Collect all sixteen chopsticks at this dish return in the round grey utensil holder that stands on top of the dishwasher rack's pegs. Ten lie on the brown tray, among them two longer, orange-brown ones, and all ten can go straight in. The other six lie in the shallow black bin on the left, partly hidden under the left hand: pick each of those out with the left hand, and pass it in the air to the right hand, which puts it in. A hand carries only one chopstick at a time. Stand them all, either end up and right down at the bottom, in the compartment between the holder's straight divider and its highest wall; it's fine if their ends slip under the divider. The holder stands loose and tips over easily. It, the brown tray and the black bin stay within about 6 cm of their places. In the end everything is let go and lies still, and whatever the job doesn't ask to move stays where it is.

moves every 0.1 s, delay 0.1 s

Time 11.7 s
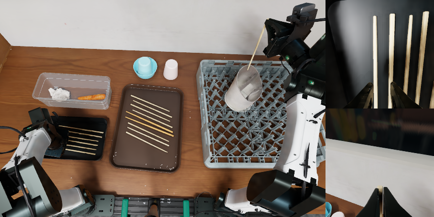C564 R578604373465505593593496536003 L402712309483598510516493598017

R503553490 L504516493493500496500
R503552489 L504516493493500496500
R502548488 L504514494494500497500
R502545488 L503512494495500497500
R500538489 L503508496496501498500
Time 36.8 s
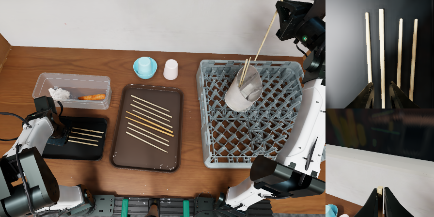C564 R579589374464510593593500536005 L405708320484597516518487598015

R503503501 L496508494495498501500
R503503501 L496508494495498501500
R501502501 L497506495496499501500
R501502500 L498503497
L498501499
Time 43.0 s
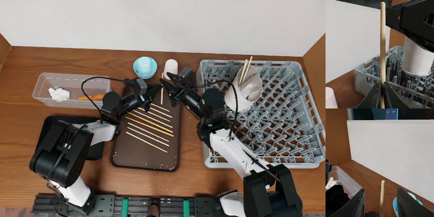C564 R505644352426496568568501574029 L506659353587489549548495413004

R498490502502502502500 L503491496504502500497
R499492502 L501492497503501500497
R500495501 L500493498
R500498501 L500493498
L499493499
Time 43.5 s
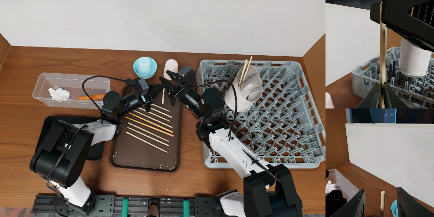C564 R505642353428494569569500573029 L507658352588489546546498411004

L499495499
L500498500
hold
hold
R500500499500500500470
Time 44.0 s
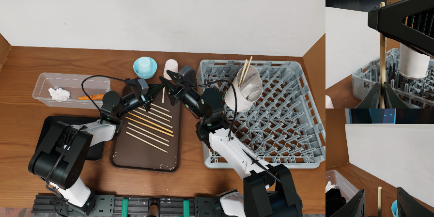C564 R505641353428493569569501572029 L507657351588488546546499411004

R500500499500500499470
R500500500500500499491
hold
hold
hold
L500500500500500500516
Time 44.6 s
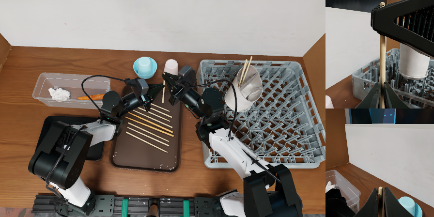C564 R505641353428493569569501572005 L507657351588488546546499411004

L500501500500500500516
L500501500500500500512
hold
hold
hold
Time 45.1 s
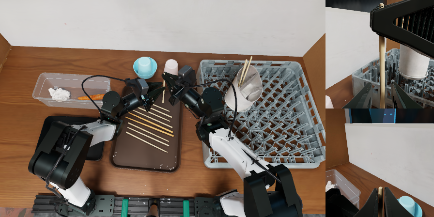C564 R504641353428494569569501572005 L507657351588488546546499411018

R502497499 L494501497
R504494499 L489502495
R510487500500502500496 L474507488497498500500
R515478500500503500496 L460512481493496500500
R524465500502505500496 L448516482482488500500
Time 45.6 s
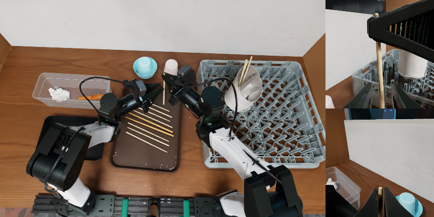C564 R505642353428497569569502572005 L503657349588487547547500412018

R531457501503506500496 L445518485473482499500
R537451502502507500496 L443518487468477499500
R540448502502508500496 L439518491468472498500
R541445501502508499496 L437520493468469498500
R540444500502507499496 L436522494468467497500
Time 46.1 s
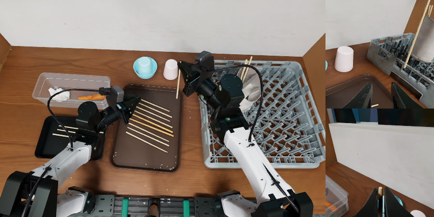C564 R518627356437501577577503563005 L482663342574512566566470431018

R540445499502507498496 L435525494469466496500
R540446499501507498496 L434524495470465496500
R541447500501507498496 L435522496471464496500
R541447501502506498496 L435516497474463496500
R543456507501506498496 L435515497476461496500
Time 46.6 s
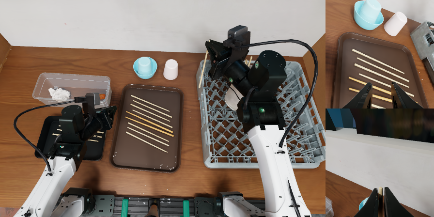C564 R536605357448505585585502552005 L458674337543547577585449484018

R545467514499506498496 L434517495476460495500
R548478520497505498496 L434519493476459495500
R549482522497505498496 L434522493476458495500
R550487524498504498496 L435526491476458495500
R550492525498503498496 L435527490477457495500
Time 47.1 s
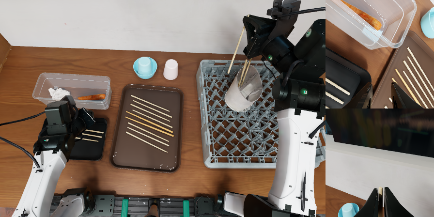C564 R558590363460507591591501540005 L435682333510572568575450542018

R546499525498502499496 L435527488478456496500
R542504525498501499496 L436527487479455496500
R533507521 L440532484478456497500
R528508518498499500496 L443538482476458497500
R519507512 L460545481476469497500
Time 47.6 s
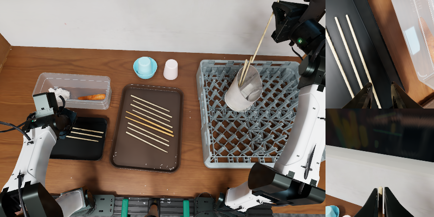C564 R576587372466509593594500534005 L412693329486590541538467586018

R513506509 L474550481477478497500
R508505505 L488541483482487497500
R505506503 L492530486487491498500
R504507503 L493516490492494499500
R504508503 L493509492495495500500
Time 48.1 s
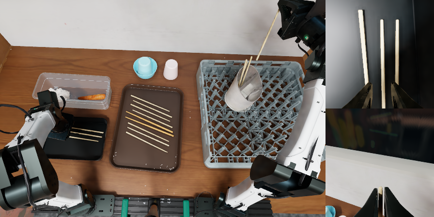C564 R579587374465509593594499535005 L406708325485598515519488597018

R505508503 L494506492496496501500
R505508503 L494506492496496501500
R504507504 L494506492496496501500
R502506504 L495506492496496501500
R501504502 L496505493496497500500
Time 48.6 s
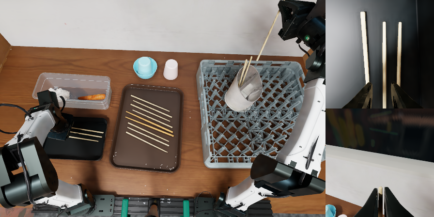C564 R580589375464510593593500536005 L405709325484598514517489598018

L497504495497498500500
L498502497
hold
hold
hold
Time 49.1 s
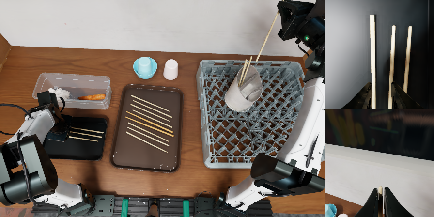C564 R581589375464511593593501536005 L404710324483598511515492598018

hold
R500504499 L501503499499500499500
R500509499 L501506498498500499500
R500522499 L502512496496500498500
R498527495 L503516494494500497500
R497537492 L503517493493500497500
R496545491 L503516494494500497500
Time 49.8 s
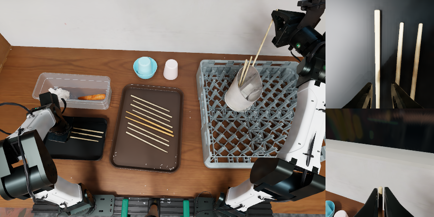C564 R581599377464511593593502536005 L404714322485599506515497599018

R498550491 L502512496496500498500
R500552490 L502510496497500499500
R502548489 L502506498
R502545487 L502505497
R501540486 L502505497
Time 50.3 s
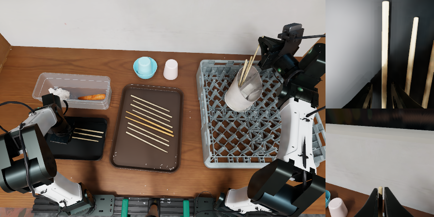C564 R582623375465511593594502535005 L405717321487599501515501599018

R500538487 L502505497
R499531488 L502505497
R499525490 L502505497
R498516491 L502505497
R498512493 L502505497
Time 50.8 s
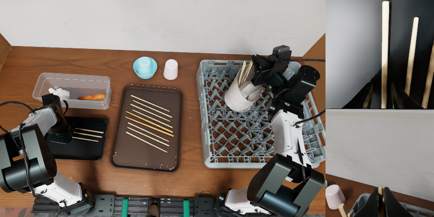C564 R584639372465511593594502535005 L405717321487599501515501599018

R498508494501500499514 L502505497498500499481
R498507495499500500508 L502505497498500499481
R498506496 L502499497500500500500
R499505497 L501493499502501501500
R499502496 L499476504509501503500
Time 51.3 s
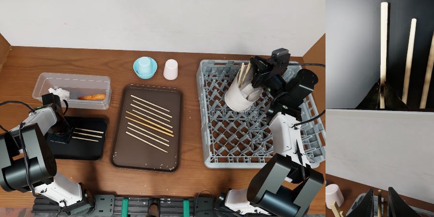C564 R584639371464509593593500536013 L404717321487599501514501599004

R499499495 L497459508515500506500
R500490494 L500436516524504509497
R500481494 L505424519529507510497
R499466492 L526437518528519508497
R497452490503500499500 L547454517525531506497
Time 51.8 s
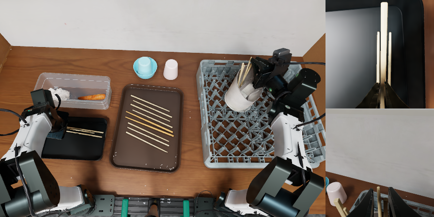C564 R584639369464513593593504535013 L403698327478594527517477596004

R478453483507497498500 L563470514521540504497
R459462477509493498500 L567475512519544504497
R444481474507491500500 L568473512521545505497
R437500475504489503500 L570473512522545505497
R439511476502489504517 L571473511523545506497
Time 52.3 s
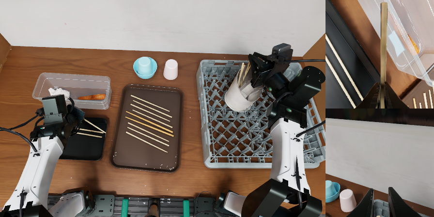C564 R572627363459507591591499542013 L425684335491578562558454567004

R442514477501491505517 L572475510524544506497
R443513476502491505509 L572476509525543507497
R445513477502491505500 L573476506526542507497
R447515477502492505500 L573477505527541507497
R448517478501492505500 L572478503529540507497
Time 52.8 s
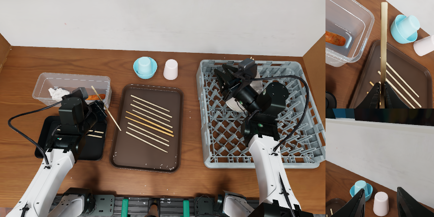C564 R547633353442501581581499558029 L451673343524552582583445510004

R448518478501492505500 L572482502529539508497
R449518479501492505500 L571488500528537508497
R451517484501493505500 L571489499530536508497
R453515490500495505500 L570489498531535507497
R460512502499498504500 L569491497532534507497
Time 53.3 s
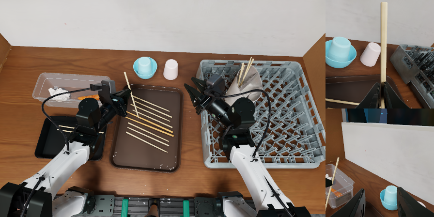C564 R523638343428494570570497572029 L478662350558515580578460451004

R466513513496500503500 L568489497533533506497
R475509520496503502500 L561484497531529505497
R479498522499504502500 L553480495529526505497
R483487522502504502500 L539482492523520504497
R483486521503504502500 L529484491518516503497
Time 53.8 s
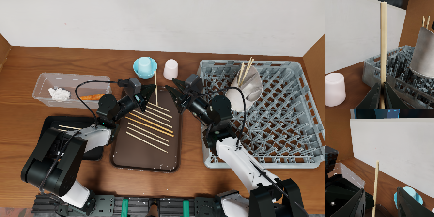C564 R509644347425496567567501575029 L501660354581492558557486419004

R487488518502503502500 L518487490512511502497
R489491514502503502500 L512489490509508502497
R494491509502503502500 L509489490508506501497
R496491506502502502500 L508489491507505501497
R498490505502502502500 L507489492507505501497
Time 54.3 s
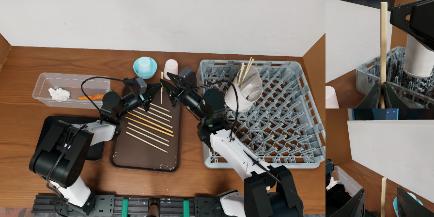C564 R505643352426496567567501574029 L505660353586489551550494414004

R498490504502502501500 L507489492506505501497
R498491504 L506490493505504501497
R498491504 L503492494504502500497
R498494503 L501493497503501500497
R498498502 L499494498
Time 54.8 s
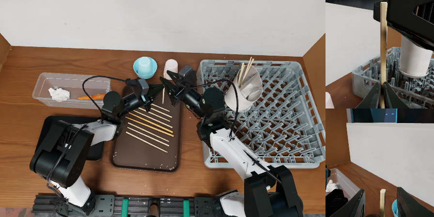C564 R505641352427494568568500573029 L507658352588489547547498412004

L499494499
L499495499
L499495500
L499497500
hold
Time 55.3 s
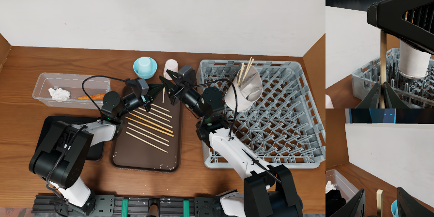C564 R505641353428494569569500572029 L507657351588488546546499411004

hold
hold
hold
R500500500500500500470
R500500500500500500470
R500500500500500500491
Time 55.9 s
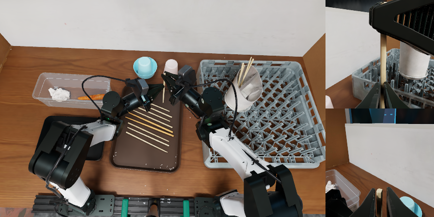C564 R504641353428494569569500572007 L507657351588488546546499411004

hold
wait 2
L500500500500500500514
L500500500500500500514
L500500500500500500510
hold
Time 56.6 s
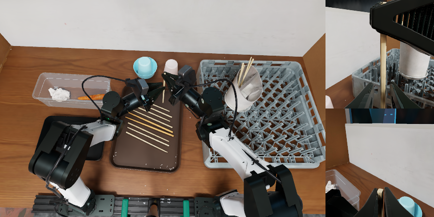C564 R504641353428494569569500572005 L507657351588487546546499411016

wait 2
R502497500 L495501497
R505495500 L489502495
R510488501499502500496 L475506488497498500500
R515482500499503500496 L461513482493496500500
R525468500500505500496 L451519484482489500500
R532455500502506500496 L449521487473483500500
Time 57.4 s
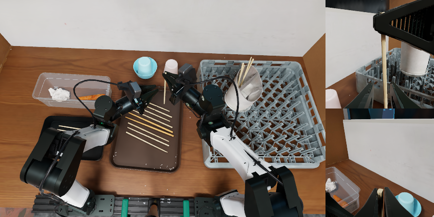C564 R506641354429498570570503571005 L499657348586489550550497413016

R538445500503507500496 L447521490468477499500
R540441499503507500496 L443519494469473498500
R541441498502507499496 L440522497468469498500
R541441497502507499496 L439525498468468497500
R541442496502507499496 L439526498469466497500
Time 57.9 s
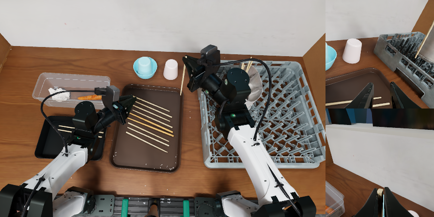C564 R522623358439502579579504561005 L478664342569518570572465440016

R540442496502506498496 L438526498469465497500
R540444496502506498496 L438522500471464496500
R540445497502506497496 L437515502474463496500
R543455503500506497496 L438515502476462496500
R545464509499505497496 L438518500476461495500
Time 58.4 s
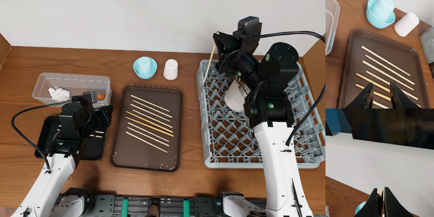C564 R541600358451504587587503549005 L455675338536553577585448496016

R548473515498505497496 L438521499476460495500
R548478517498504497496 L437524498475459495500
R549484519499503498496 L438527496476459495500
R549489520499503498496 L438527495477458496500
R545497520498501498496 L439528494478457496500
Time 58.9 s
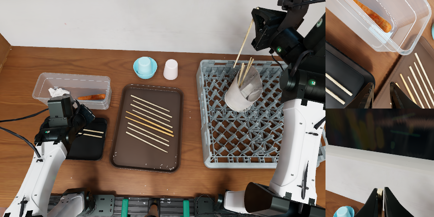C564 R563588367462507592592502538005 L433684335505577563570452553016

R540501520498500498496 L439529493478456496500
R531503516498499498496 L442535490477457496500
R525504512499499499496 L445539488476459497500
R517502507 L461547486477470497500
R512502503 L475551486478479498500
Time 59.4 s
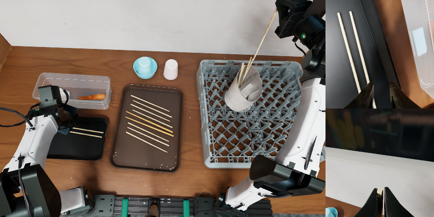C564 R579587375466510594594502534005 L412696332485594532531473591016

R506502500 L488543487482488498500
R502503499 L492533489487493499500
R501503498 L493519493492495500500
R501504498 L493512495495496501500
R501505498 L494509496496496501500
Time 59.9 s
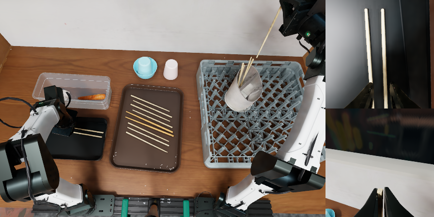C564 R581587376466509594594501534005 L409708329486598515520488597016

R502505499 L494508495496497501500
R502505499 L494508495496497501500
R501504500 L494508495496497501500
R500503500 L495507496496497501500
R500503500 L497505497498498501500
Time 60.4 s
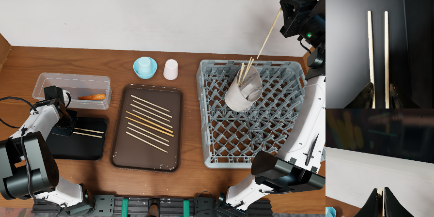C564 R581587376465509593593501535005 L408709329485598512518490598016

R501503501 L498502499
R501503501 L500501498
R501502501 L500501498
R501502501 L501501498
R501502501 L501501498
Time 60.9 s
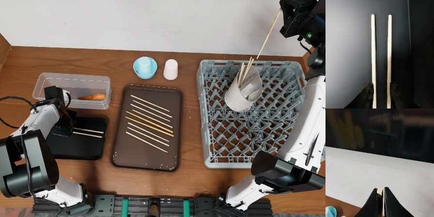C564 R581587376464509593593502536005 L407710329484598511517492598016

hold
L501501499
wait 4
R500505500 L501504498498500499500
R500510500 L502508497497500499500
R499520499 L502514496495500498500
R497521493 L503518494493499498500
R494527487503501498496 L503518494493500497500
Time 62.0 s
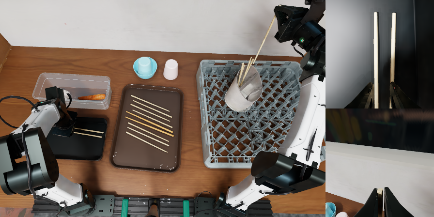C564 R583598379464513592593505536005 L407712328485599508516495599016

R493531485504501498496 L502515495494500498500
R495535485503501498496 L502511497496500498500
R498538486503500498496 L502509498497500499500
R500537486503500498496 L501506499
R501535484503500498496 L501505499
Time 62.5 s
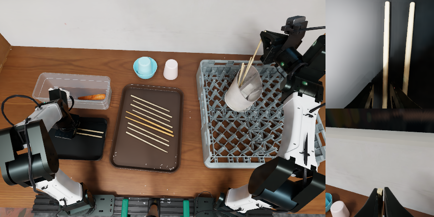C564 R583619377465512593594505535005 L408717326487599502516500599016

R499530484503500498496 L501505499
R498525484504499498496 L501505498
R498518486504499498496 L501505498
R498514487504498498496 L502505498
R496505489504498498496 L501505498
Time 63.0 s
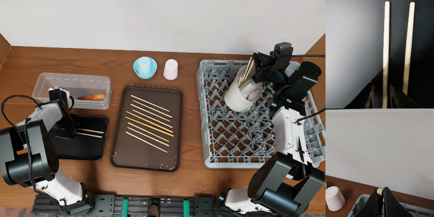C564 R585638373466513593594505534005 L408717326487599502516500599016

R496503490503498498496 L501505498
R496499493503499498514 L501505498498500499484
R496491494504499498508 L501505498498500499484
R496489495503499498500 L501499498500500500500
R496486496504499498500 L500493500502500501500
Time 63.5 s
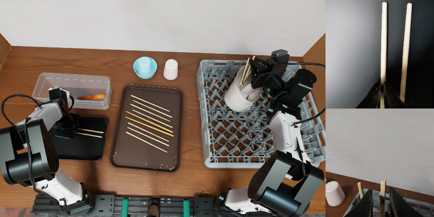C564 R585643372465513593594505534014 L408717326487599502516500599003

R496482495504499498500 L499476505508500503500
R497479495504499498500 L497459510515500505500
R497470493504499498500 L500435518524504507497
R498459491504499498500 L504419523531507509497
R496441489507499497500 L525431521530519507497
